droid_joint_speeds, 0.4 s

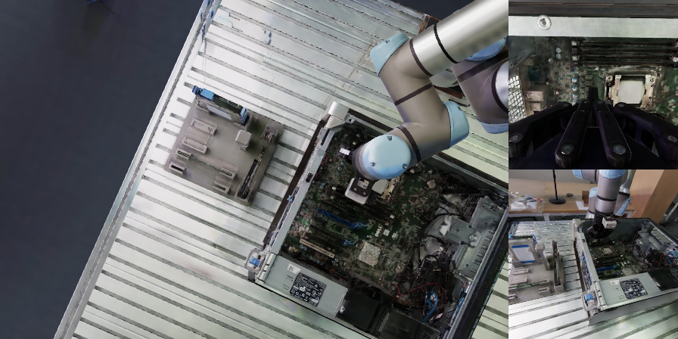R joints 51 -104 141 -127 -90 143, 320 -90 89, 0 0 -100, 2 100 0, 0. Camera 481 -278 1494, -4 -2 -100, -40 92 0

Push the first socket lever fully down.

[-0.08, -0.20, 0.10, 0.10, 0.00, -0.08, 1.00]
